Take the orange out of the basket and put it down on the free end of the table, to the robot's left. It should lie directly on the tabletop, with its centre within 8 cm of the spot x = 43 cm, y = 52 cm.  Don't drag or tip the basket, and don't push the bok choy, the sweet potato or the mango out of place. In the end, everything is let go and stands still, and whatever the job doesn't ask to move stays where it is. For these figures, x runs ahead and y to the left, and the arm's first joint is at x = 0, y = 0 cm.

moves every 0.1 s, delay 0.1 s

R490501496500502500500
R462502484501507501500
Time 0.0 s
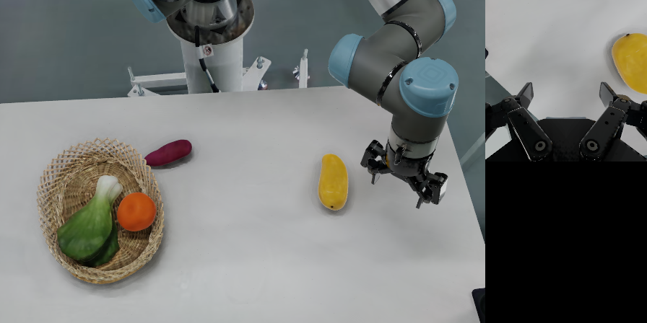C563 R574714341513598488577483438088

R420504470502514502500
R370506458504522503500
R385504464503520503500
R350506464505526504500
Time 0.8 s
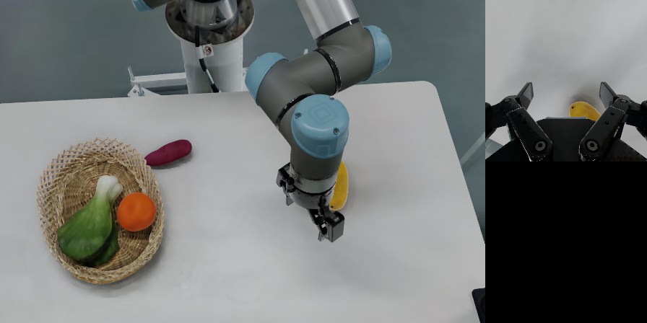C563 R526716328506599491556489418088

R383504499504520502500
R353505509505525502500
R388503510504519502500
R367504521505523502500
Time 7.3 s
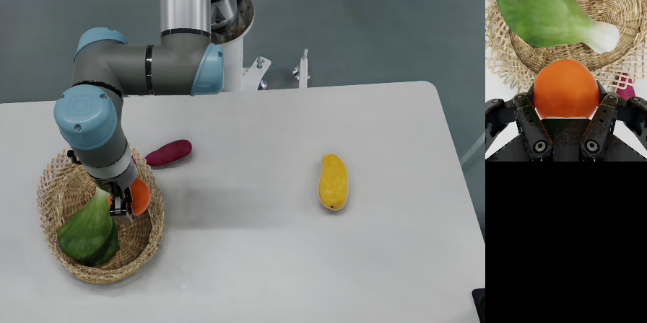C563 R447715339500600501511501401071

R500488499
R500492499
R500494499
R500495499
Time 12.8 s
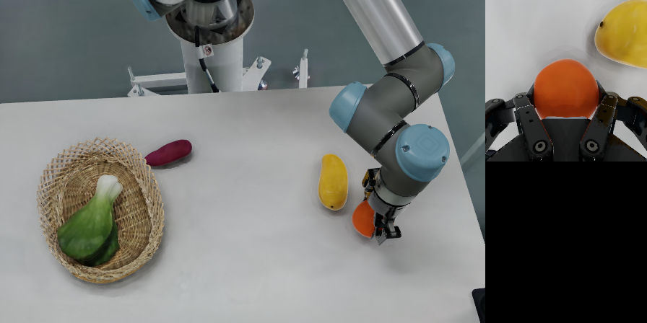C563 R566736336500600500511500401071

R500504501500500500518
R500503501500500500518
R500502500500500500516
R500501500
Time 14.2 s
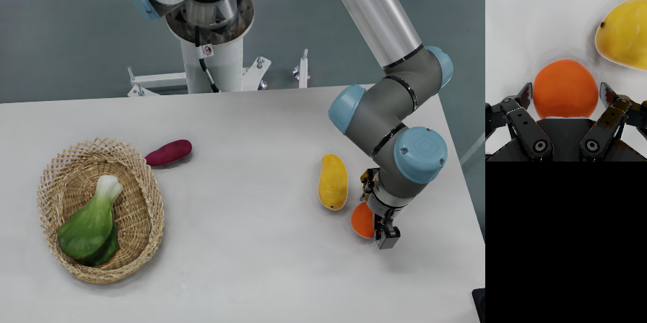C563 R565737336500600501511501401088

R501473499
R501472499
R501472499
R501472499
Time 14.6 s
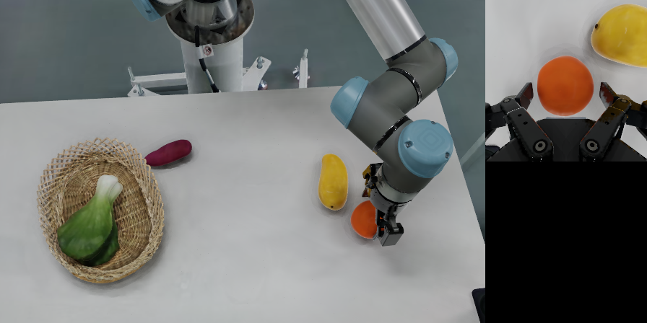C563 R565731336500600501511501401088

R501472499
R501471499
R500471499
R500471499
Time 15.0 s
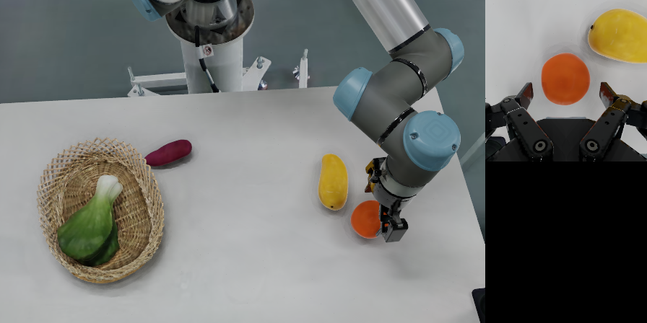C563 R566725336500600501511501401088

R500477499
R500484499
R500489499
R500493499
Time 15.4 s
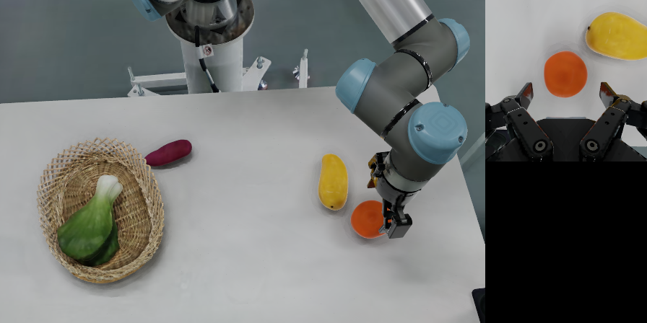C563 R566721336500600501511501401088

R501495499
R501496499
R501496499
R500497500
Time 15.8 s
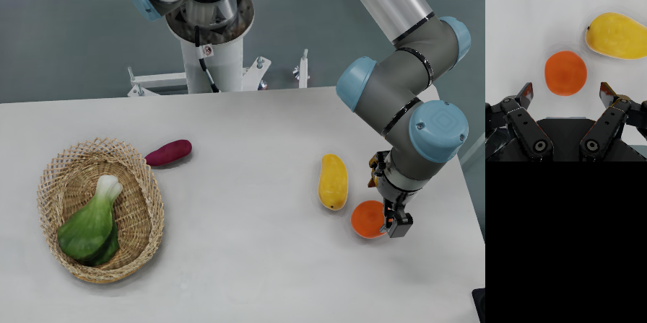C563 R566720336500600501511501401088

hold
hold
hold
hold
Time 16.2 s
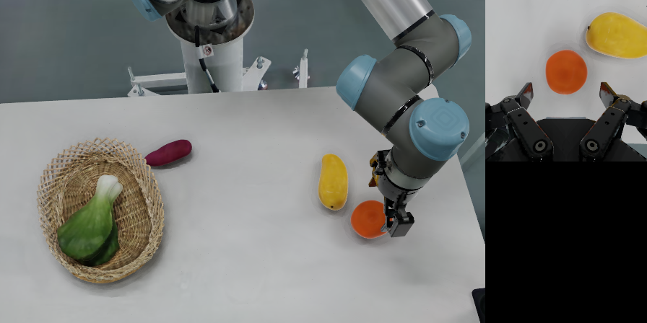C563 R566719336500600500511500401088

R500502500
R500502500
hold
hold
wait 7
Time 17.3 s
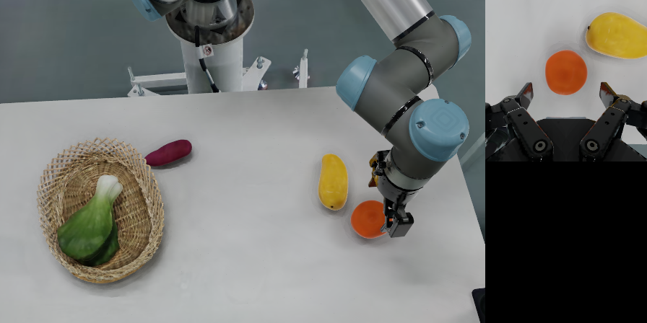C563 R566719336500600500511500401088

hold
hold
hold
hold
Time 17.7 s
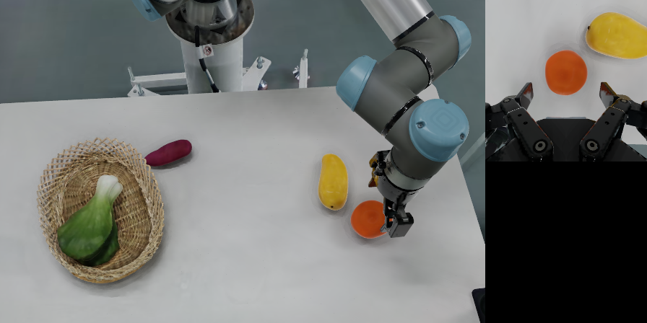C563 R566719336500600500511500401088

hold
hold
hold
hold
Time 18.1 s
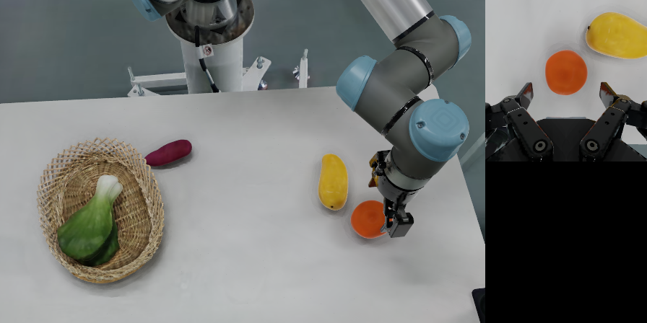C563 R566719336500600500511500401088

done
